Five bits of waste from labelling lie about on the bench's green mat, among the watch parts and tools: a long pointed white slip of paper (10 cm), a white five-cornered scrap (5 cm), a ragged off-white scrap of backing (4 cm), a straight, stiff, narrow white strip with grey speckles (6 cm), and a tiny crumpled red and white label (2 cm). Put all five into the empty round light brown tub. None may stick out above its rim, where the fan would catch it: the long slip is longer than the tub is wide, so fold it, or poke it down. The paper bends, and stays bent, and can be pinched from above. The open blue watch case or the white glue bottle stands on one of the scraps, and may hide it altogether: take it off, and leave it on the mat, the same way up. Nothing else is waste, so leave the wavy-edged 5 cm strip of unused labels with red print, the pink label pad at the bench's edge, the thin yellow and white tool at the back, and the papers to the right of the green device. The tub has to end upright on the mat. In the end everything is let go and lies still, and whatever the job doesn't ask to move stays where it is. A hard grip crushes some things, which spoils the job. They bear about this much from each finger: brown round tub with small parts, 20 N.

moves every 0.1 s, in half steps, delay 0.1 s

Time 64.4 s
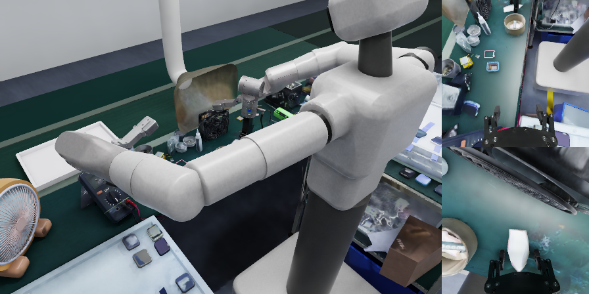C539 R526710514496600502544500590057e603620524 L451675428540579547576501434070e485603350

R500508498
R500508500
R500500500
R500500500
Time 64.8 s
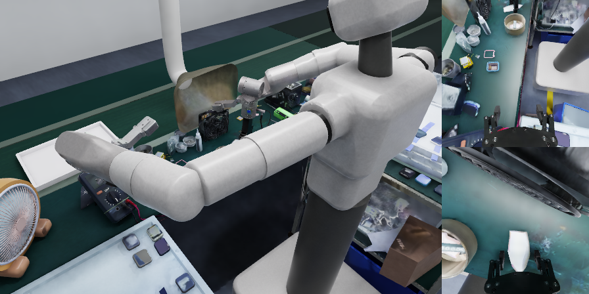C539 R526710514495600502543500590057e603620523 L451675428540579547576501434070e485603350

hold
hold
R500500500500500500478
R500500500500500500478
R502502500500500500484
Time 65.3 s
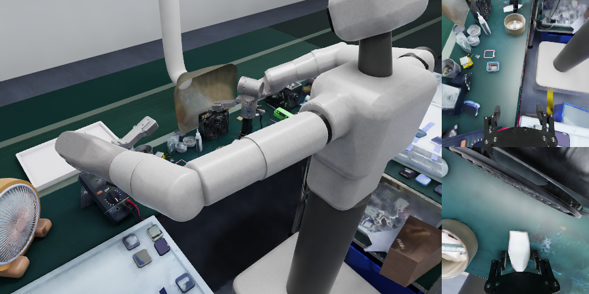C539 R526710514495600502543500590038e603620523 L451675428540579547576501434070e485603350

hold
hold
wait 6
R500482498
R499462498500498500500
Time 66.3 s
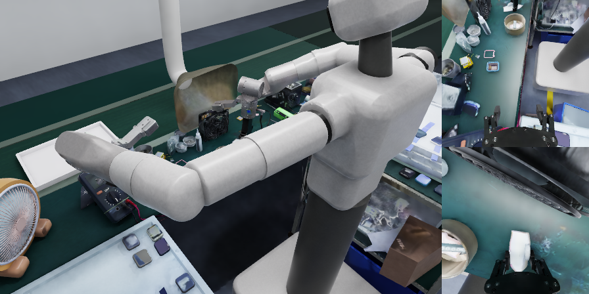C539 R526710514496600501544500590037e603619524 L451675428540579547576501434070e485603350

R478440482502488507500
R459428465504480509500
R440428435505472514500
R424430417506466516500
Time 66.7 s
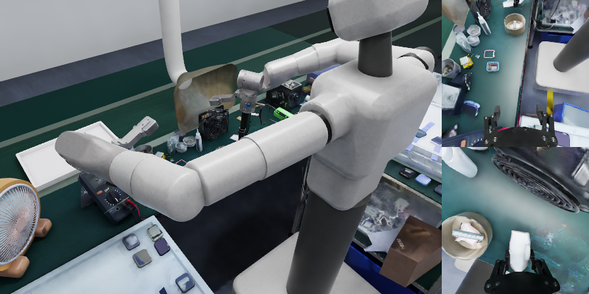C539 R520698508491600503533500594037e600615523 L451675428540579547576501434070e485603350

R423448411504462517500
R428462416504462517500
R453488441501476511500e466492479
R471506458499488504500e473494483
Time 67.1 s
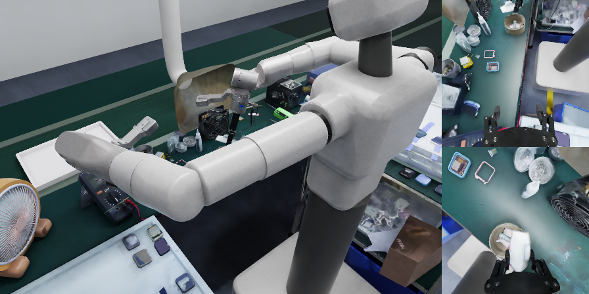C539 R507691492480598501510501599037e593613520 L451675428540579547576501434070e485603350

R486508488
R493500496
hold
hold
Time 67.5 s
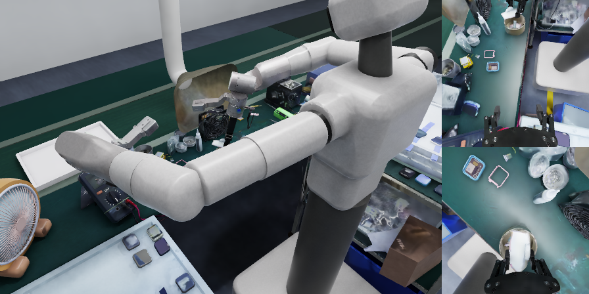C539 R506692491480598502509500600036e591613518 L451675428540579547576501434070e485603350

hold
hold
R498498500500500500495
R498498500500500500506
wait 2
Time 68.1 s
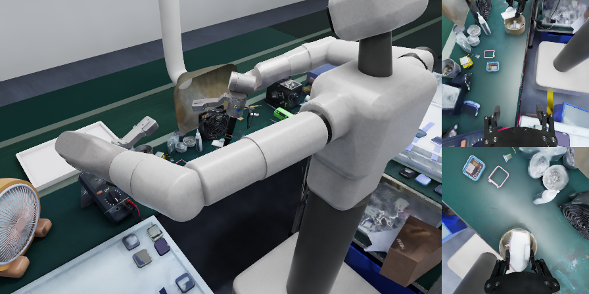C539 R506692490480598502509500600035e591613518 L451675428540579547576501434070e485603350

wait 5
R500500500500500500490
hold
R500500500500500502489
R500500500500500500492
R502500500500500500492
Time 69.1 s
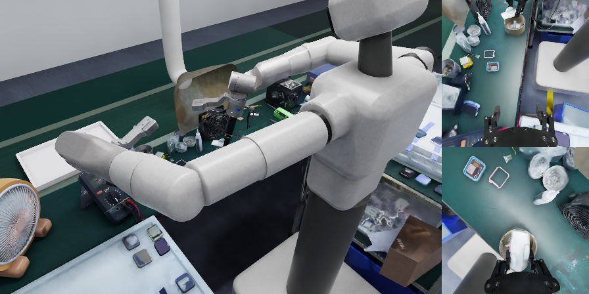C539 R505692490479598502509500600033e591613518 L451675428540579547576501434070e485603350

R502502500
hold
hold
hold
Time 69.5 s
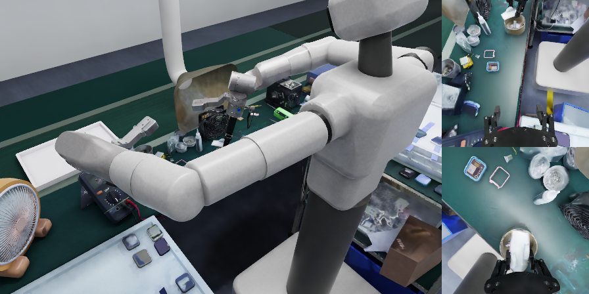C539 R505692490479598502509500600033e591613518 L451675428540579547576501434070e485603350

hold
hold
hold
hold
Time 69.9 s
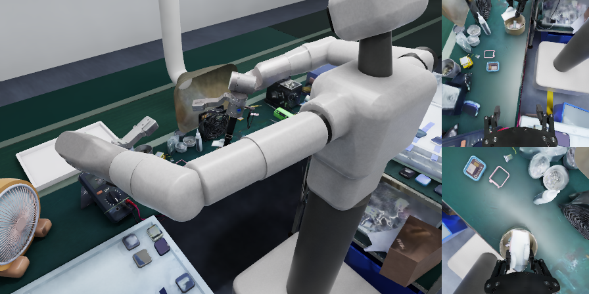C539 R506692490479598502509500600033e591613518 L451675428540579547576501434070e485603350

hold
hold
hold
hold
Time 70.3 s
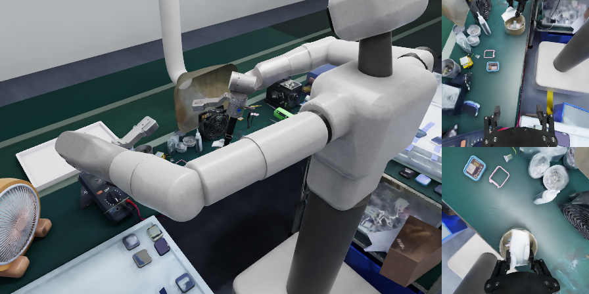C539 R506692490479598502509500600033e591613518 L451675428540579547576501434070e485603350

hold
hold
hold
hold
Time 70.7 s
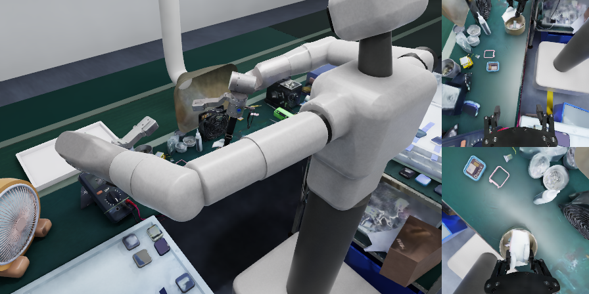C539 R506692490479598502509500600033e591613518 L451675428540579547576501434070e485603350

hold
hold
hold
hold
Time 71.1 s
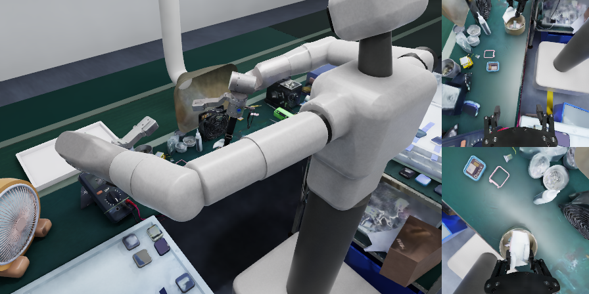C539 R506692490479598502509500600033e591613518 L451675428540579547576501434070e485603350

hold
hold
hold
hold
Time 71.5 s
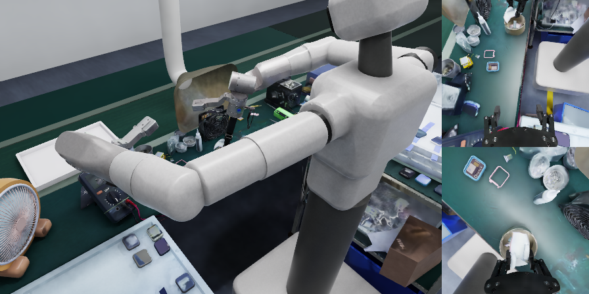C539 R506692490479598502509500600033e591613518 L451675428540579547576501434070e485603350

hold
hold
hold
hold
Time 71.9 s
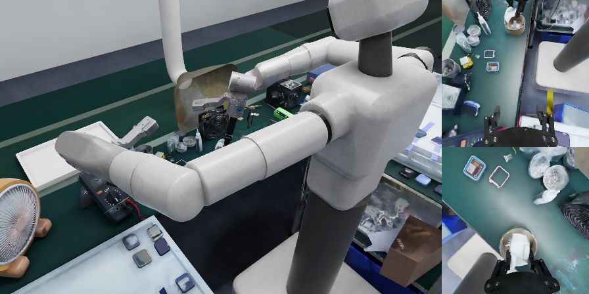C539 R506692490479598502509500600033e591613518 L451675428540579547576501434070e485603350

hold
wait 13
R500502500500504500490
R502506500500510500490
R504508499500512500490
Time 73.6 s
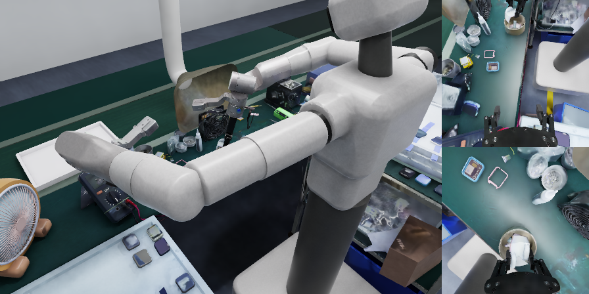C539 R506692491479598503512500599033e591613518 L451675428540579547576501434070e485603350

R504508499500514500490
R504508499498514500490
R504508499498512500490
R504508501500512500490
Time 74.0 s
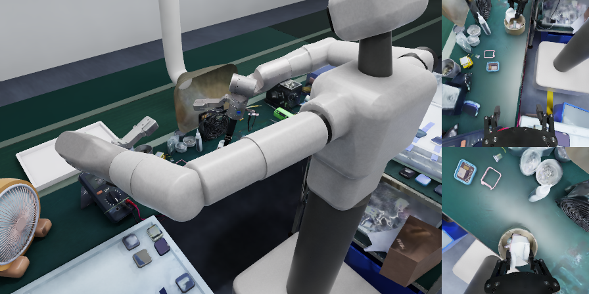C539 R506694491479598504521500598033e591614518 L451675428540579547576501434070e485603350

R504508501500512500490
R504508499500512500490
R504510499500514500490
R502508499499510498490e501518496
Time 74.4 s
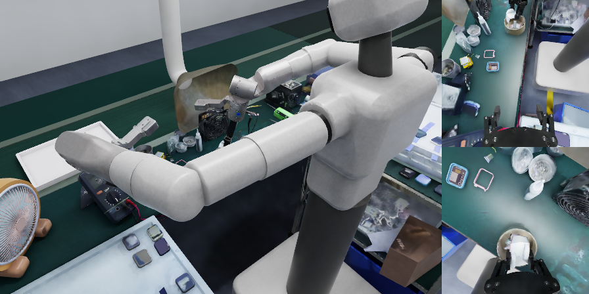C539 R507695491479598507530500595033e591616517 L451675428540579547576501434070e485603350

R503506497499508498490e501520494
R499506496498512500490
R499508496500514500490
R499508496500514500490
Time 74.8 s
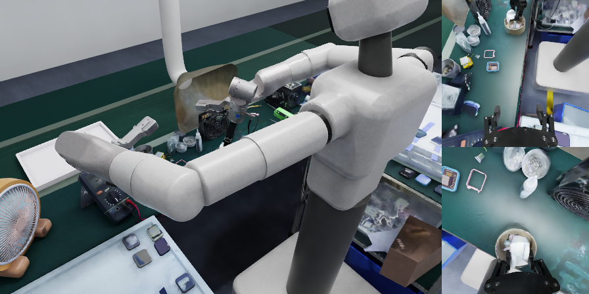C539 R507697491481598508537499593033e591618517 L451675428540579547576501434070e485603350

R499508496498512500490
R500508498498508500490
R500508498
R500508498
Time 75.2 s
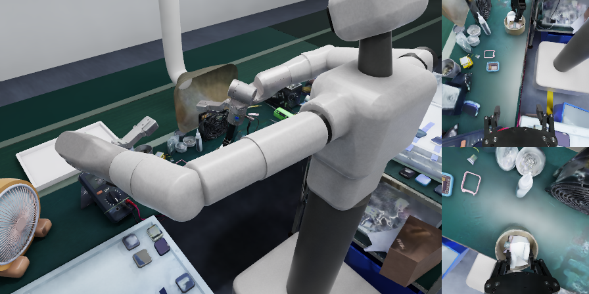C539 R507699491482598509542500591033e591619516 L451675428540579547576501434070e485603350

R498508500
R498508500
R499508498
R500510498e503516497
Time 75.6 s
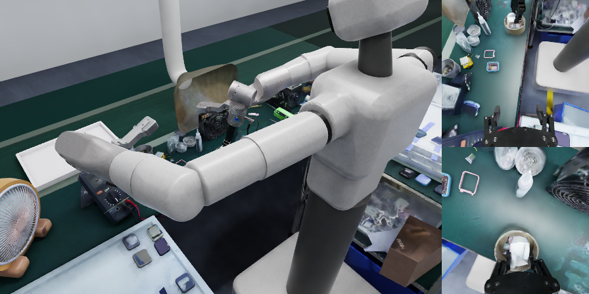C539 R507700491482598509542500591033e591621515 L451675428540579547576501434070e485603350

R500510498e505516497
R500510498
R498508500
R499506498
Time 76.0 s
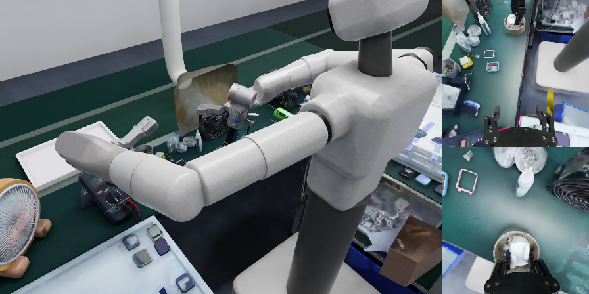C539 R507702491482598509542499591033e591622515 L451675428540579547576501434070e485603350

R499506498
R500508498
R500508498
R500508498
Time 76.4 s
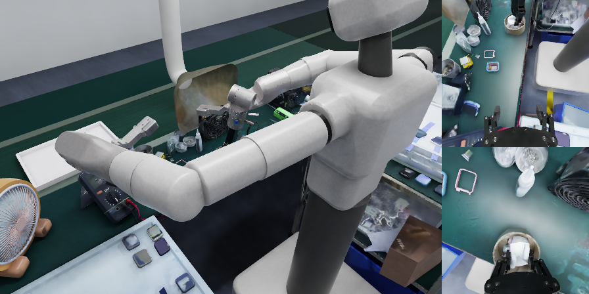C539 R507703491482598509542500591033e591623515 L451675428540579547576501434070e485603350

R498508500
R499510498
R499510498
R500506498
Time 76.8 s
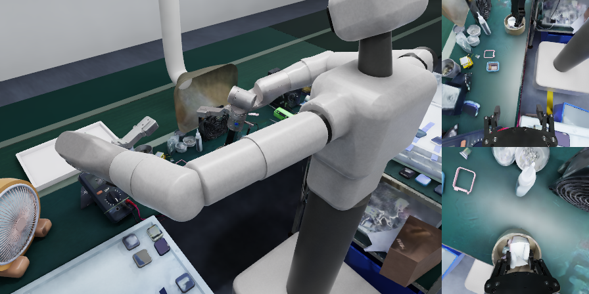C539 R507705491482598509542500591033e591624514 L451675428540579547576501434070e485603350

R500504498500500500514
R500502498500500500512e504510499
R500502498500500500508
hold
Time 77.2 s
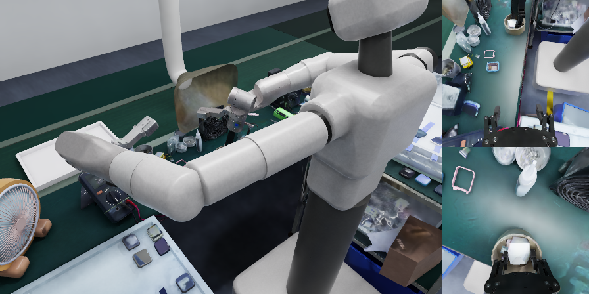C539 R507705491481598509542499591043e591625514 L451675428540579547576501434070e485603350

hold
hold
hold
hold
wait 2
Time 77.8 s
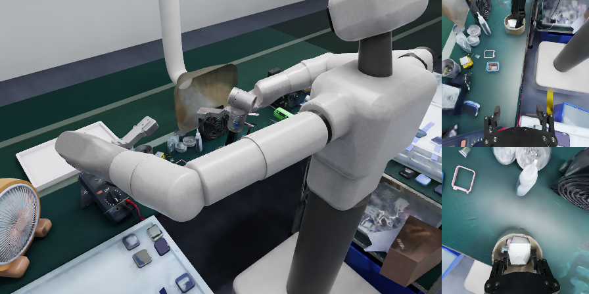C539 R507705491481598509542499591043e591625514 L451675428540579547576501434070e485603350

hold
hold
hold
R500482500500498502500
R500464500
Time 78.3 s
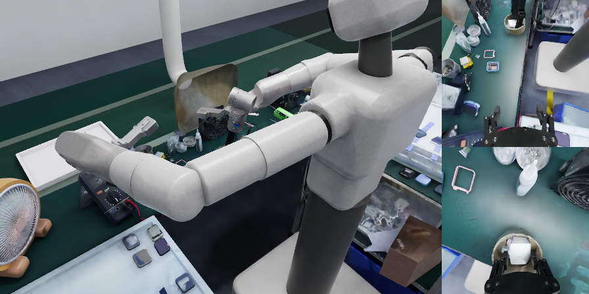C539 R507705490481598509541500591043e592624515 L451675428540579547576501434070e485603350

R512444501500492502505
R527434500501486502505
R558438500503478505517
R583446498503472505514
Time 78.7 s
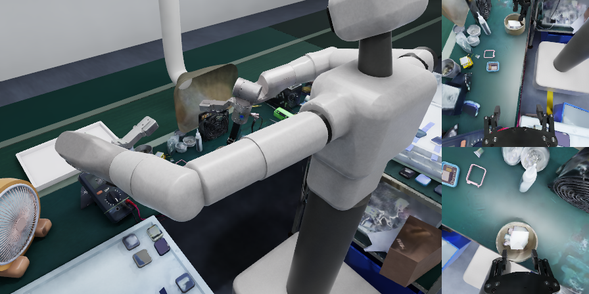C539 R513693489479597507532500595052e598619520 L451675428540579547576501434070e485603350

R591456498501470504518e579448555
R585460499501468504511e577442548
R563468505503474505507
R542476506501484504500
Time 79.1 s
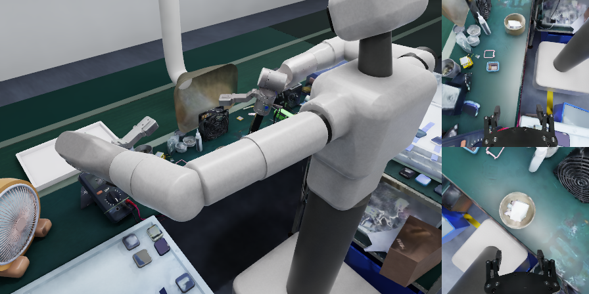C539 R529685488475597503511500599069e610612528 L451675428540579547576501434070e485603350

R520490501500494500500e518476511
R505496503e503478505
hold
hold
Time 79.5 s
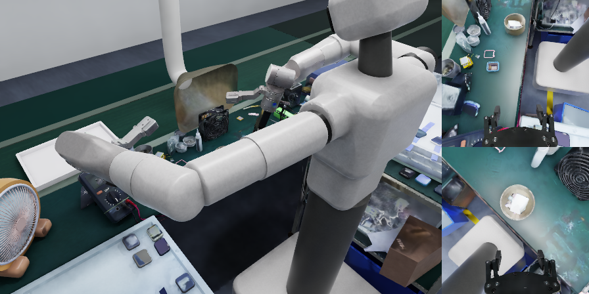C539 R532684488475597502508500600070e614609530 L451675428540579547576501434070e485603350

hold
hold
hold
hold
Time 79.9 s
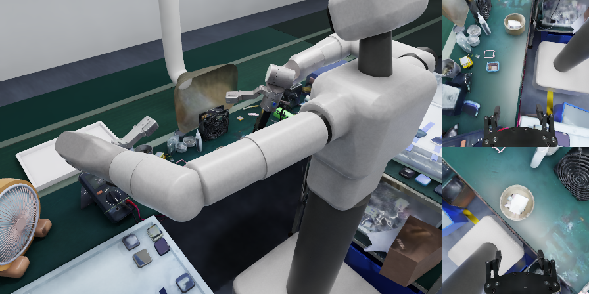C539 R532684488475597502509500600070e614609530 L451675428540579547576501434070e485603350

hold
hold
hold
hold
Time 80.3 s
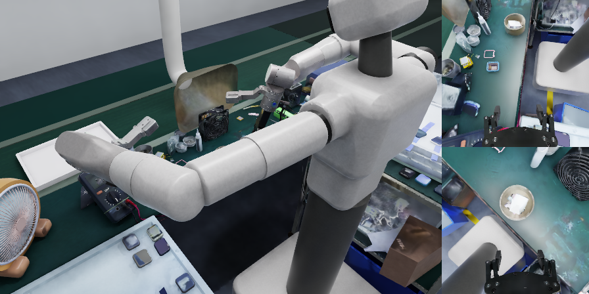C539 R532684488475597502509500600070e614609530 L451675428540579547576501434070e485603350

hold
hold
hold
hold
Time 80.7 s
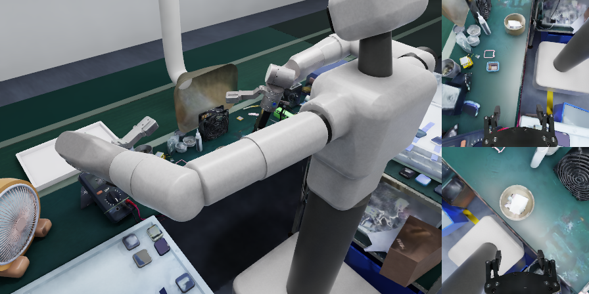C539 R532684488475597502509500600070e614609530 L451675428540579547576501434070e485603350

done
